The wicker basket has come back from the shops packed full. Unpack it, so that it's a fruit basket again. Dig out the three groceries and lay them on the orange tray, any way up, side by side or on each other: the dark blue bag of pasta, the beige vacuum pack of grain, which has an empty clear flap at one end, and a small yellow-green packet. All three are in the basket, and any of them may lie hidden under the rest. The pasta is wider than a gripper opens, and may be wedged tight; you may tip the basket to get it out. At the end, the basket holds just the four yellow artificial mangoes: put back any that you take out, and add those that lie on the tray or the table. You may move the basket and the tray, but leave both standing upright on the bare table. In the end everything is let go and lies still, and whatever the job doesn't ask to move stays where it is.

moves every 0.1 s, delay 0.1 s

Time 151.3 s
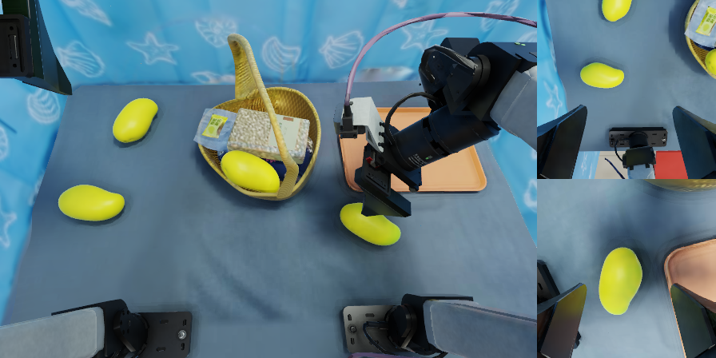C567 R542612296440580499525520595086 L435564306501589546600498501087

R475479557525496527500
R476479556525496527500
R477478556524496526500
R478477557524497526500
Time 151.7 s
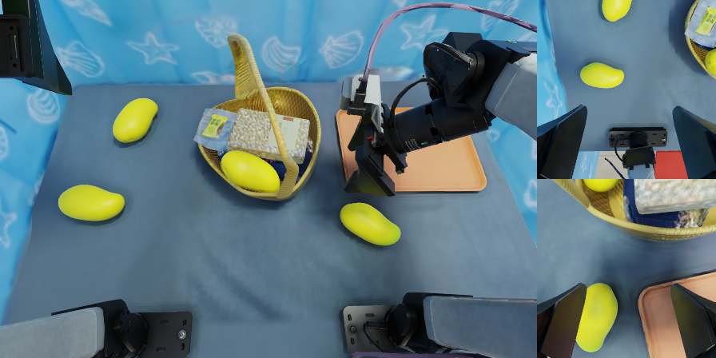C567 R536612305424565506520515597086 L435564306501589546600498501087

R477478554523498523500
R476479550522498520500
R472482542519499514500
R470487533514499510500
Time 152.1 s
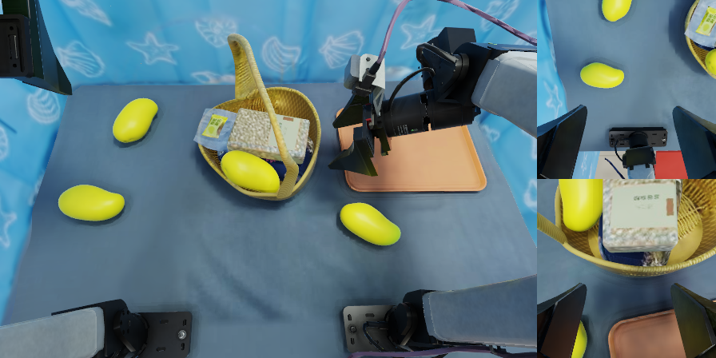C567 R529610317413548513518504598086 L435564306501589546600498501087

R471490525510499507500
R475493519507500506500
R481493517507501504500
R483494515506501504500
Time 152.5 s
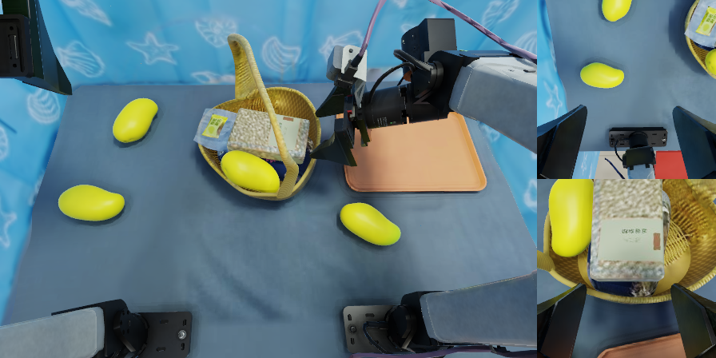C567 R522610319412546513517504598086 L435564306501589546600498501087

R485493514506501503500
R487492514507501502500
R488493512506500502500
R489493510506500502500
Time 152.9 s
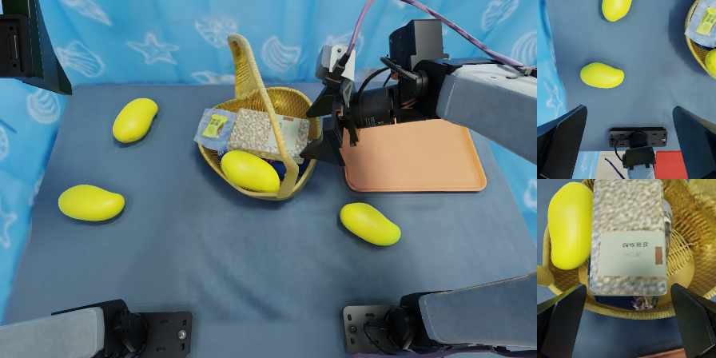C567 R518610319411544513517506598086 L435564306501589546600498501087

R490494509505500501500
R492494509505500501500
R494494509506500501500
R496494509506500501500
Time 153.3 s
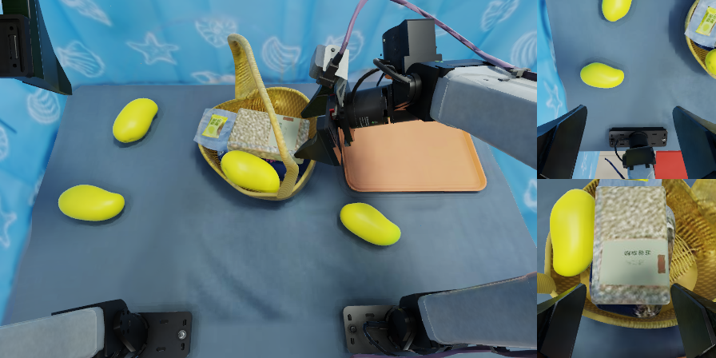C567 R517610319411544512517507598086 L435564306501589546600498501087

R497494509506500501500
R497494509506500501500
R497494509507500501500
R497494508506500500500
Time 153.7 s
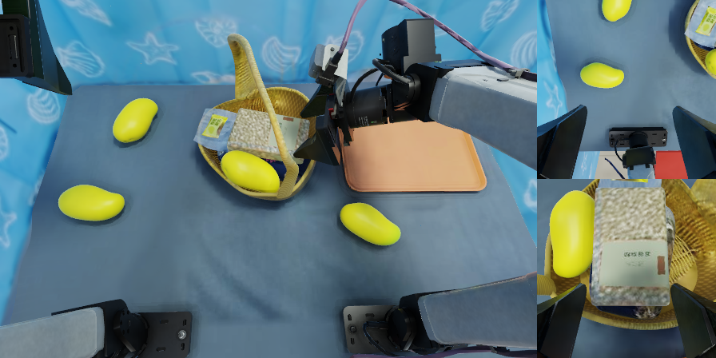C567 R516610320411543513517506598086 L435564306501589546600498501087

R498495507505500500500
R499495506504500500500
R500496504503500500500
R501497503
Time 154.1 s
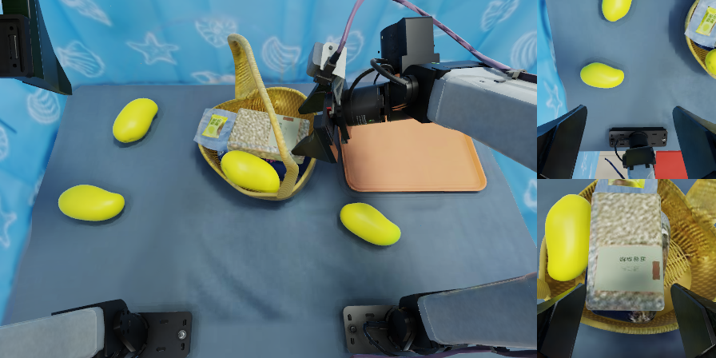C567 R516610321411543514517503599086 L435564306501589546600498501087

R501497502
R501497501
R501497502
R501498501
R501498501
R501498501
R501498501
R500498501
R500498501
R500498501
R500498501
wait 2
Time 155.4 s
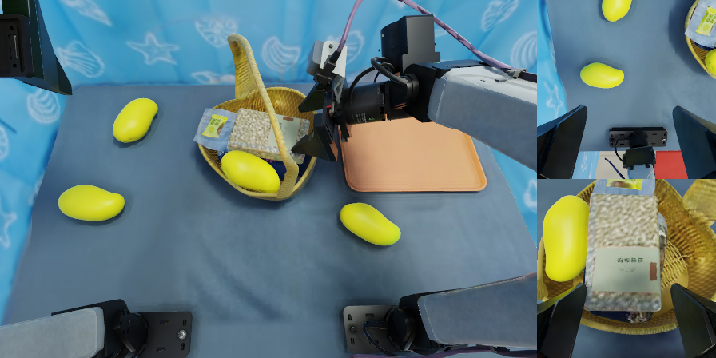C567 R516609321411543514517502599086 L435564306501589546600498501087

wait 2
R499503496492500497500
R497507493484501495500
R493508495481500497500
R490515493478499501500
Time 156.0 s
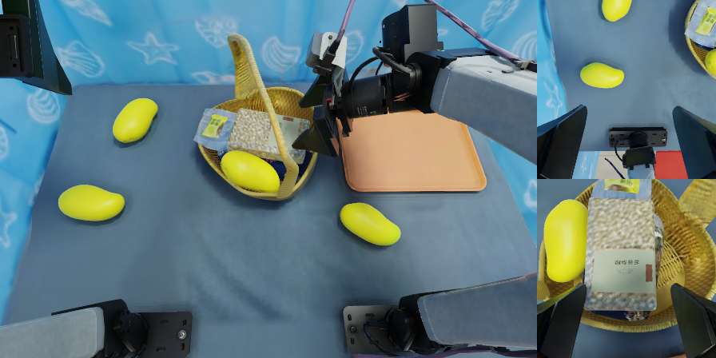C567 R514606323412545512517505598086 L435564306501589546600498501087

R491520493482500501500
R492517494488501501500
R492511494493500501500
R493511494494500500500
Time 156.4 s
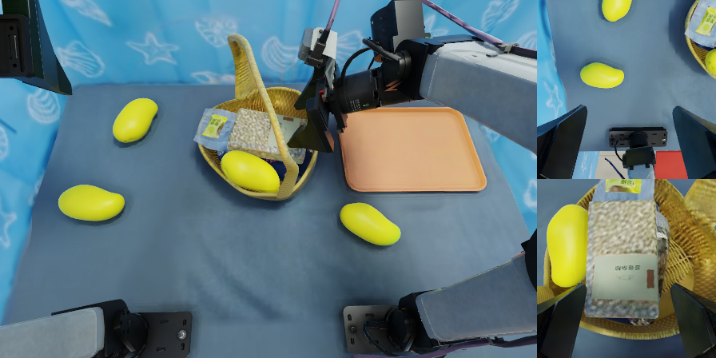C567 R513608322412546509517513598086 L435564306501589546600498501087

R494511497498501500500
R495512500501501500500
R496514501506501499500
R496514500510501498500
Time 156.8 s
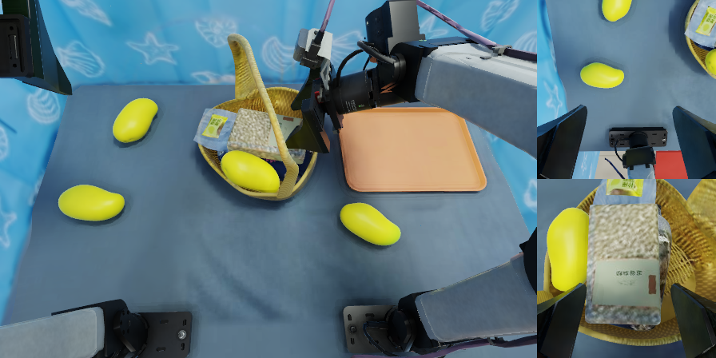C567 R512609323412546510517511598086 L435564306501589546600498501087

R494514498512501498500
R492512499513501498500
R490514500509501499500
R490518500503502499500
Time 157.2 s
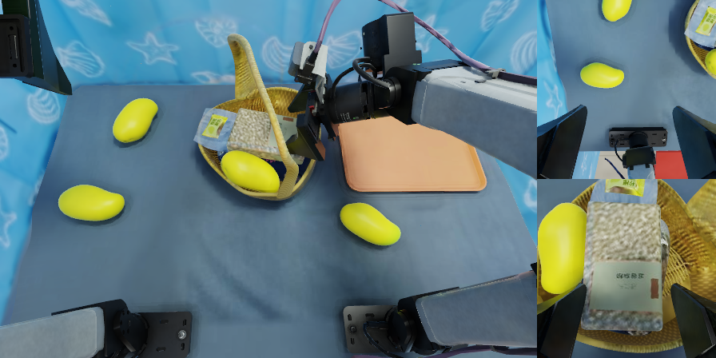C567 R510610322412545515516500599086 L435564306501589546600498501087

R493519500
R494519502499502497500
R494518503499502498500
R493518503
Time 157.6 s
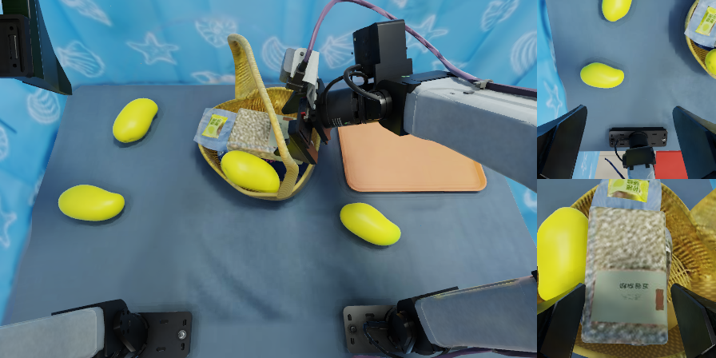C567 R507612322413546515516498599086 L435564306501589546600498501087

R495517503
R495520501497502499500
R495522499495501499500
R496522498495501499500
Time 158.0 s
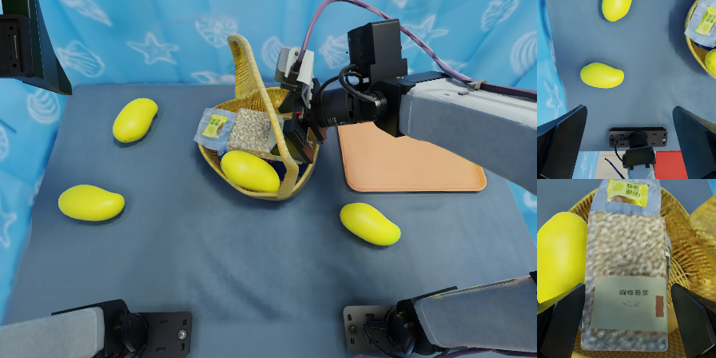C567 R506612322413546515516498599086 L435564306501589546600498501087

R497521498496501499500
R499519498496501499500
R499518498496501499500
R499518498496501500500
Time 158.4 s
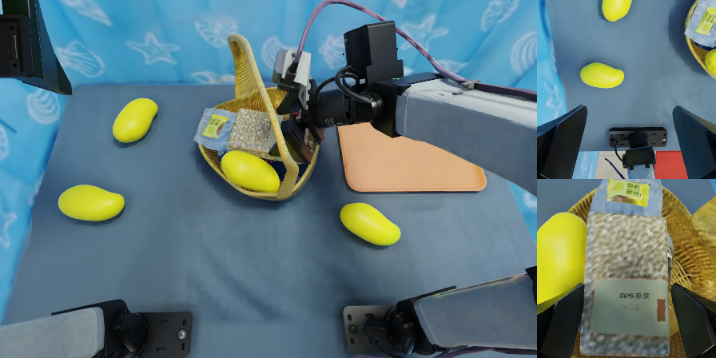C567 R505613322413546515516499599086 L435564306501589546600498501087

R499518498496501499500
R499516498497501499500
R500510498
R499504499
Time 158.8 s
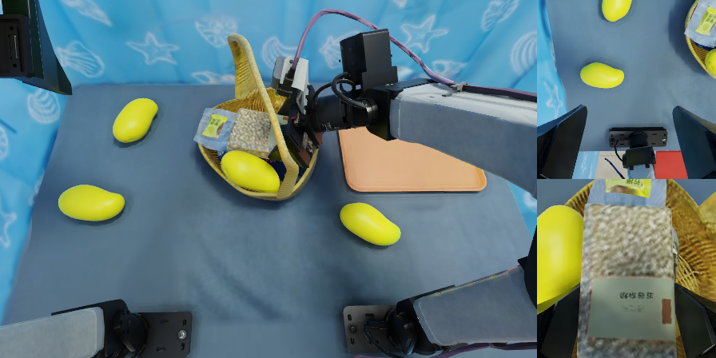C567 R505617321413548515517501599086 L435564306501589546600498501087

hold
hold
hold
hold
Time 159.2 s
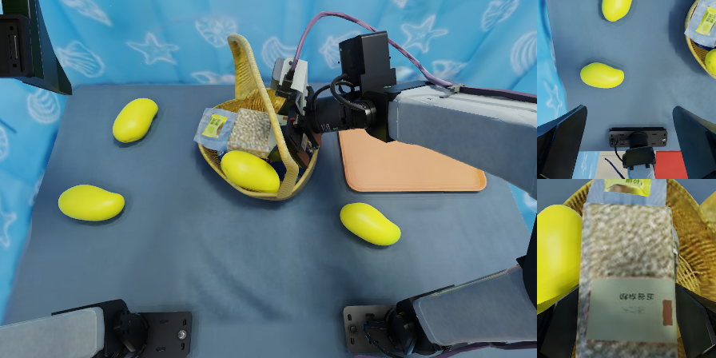C567 R505617322413547515517501598086 L435564306501589546600498501087

hold
R501501499499500500460
R501500499499500500460
R501500499499500500460
R501500499499500500460
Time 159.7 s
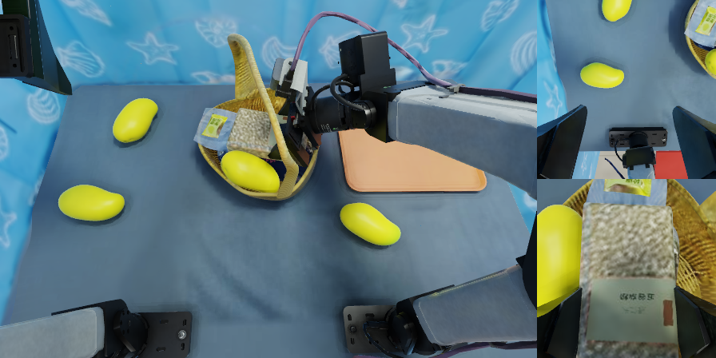C567 R505617322413547515517501598078 L435564306501589546600498501087

R501500499499500500460
R500500499499500500460
R501497497499499502490
R501494496498499503490
R503489495498498505490
R504484495498498507490
R507479495498498508490
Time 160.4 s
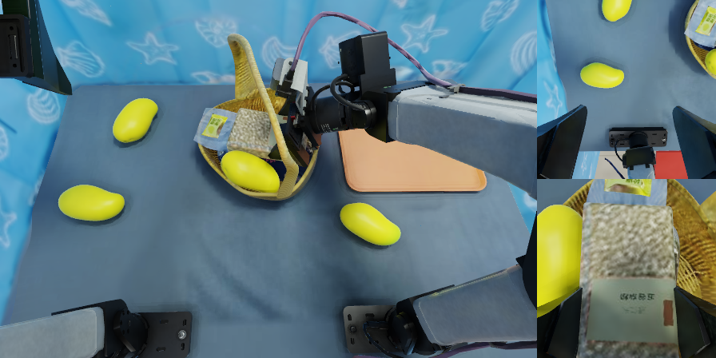C567 R505617321413547514517502598078 L435564306501589546600498501087

R509475496500498509490
R508473499503498508490
R506472502506498507490
R502472503507498506490
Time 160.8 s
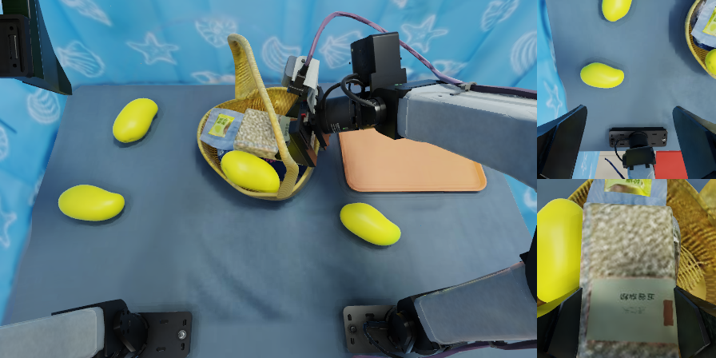C567 R509617321412545514519507598078 L435564306501589546600498501087

R499472502507497506490
R498472502508497506490
R498472502508497506490
R498472502508497506490
R498472502508497506490
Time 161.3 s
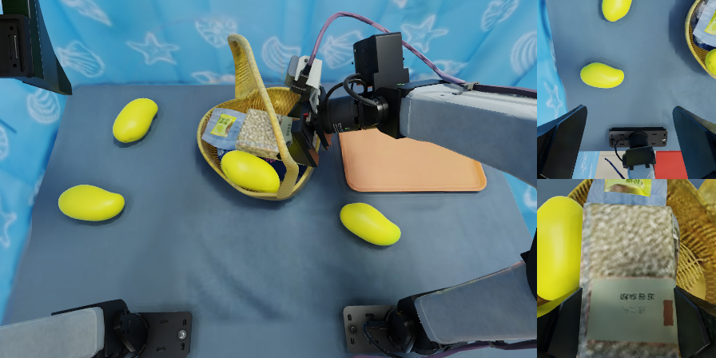C567 R509617321412545514520508598078 L435564306501589546600498501087

R497473503508497506490
R497476502507497505490
R496484502505497504490
R497491503503498502490
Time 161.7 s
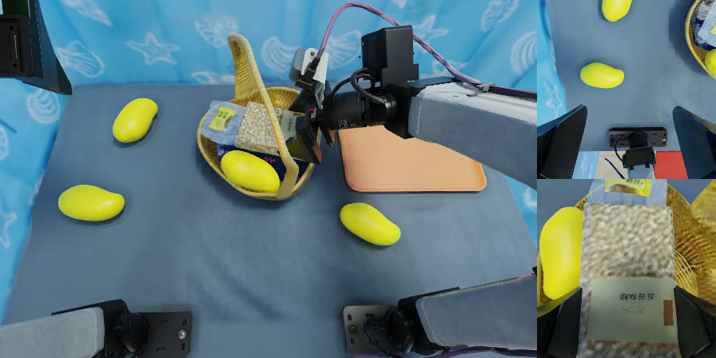C567 R509611321410541515517503598078 L435564306501589546600498501087

R498495504
R499497505
R500498504
R500500503
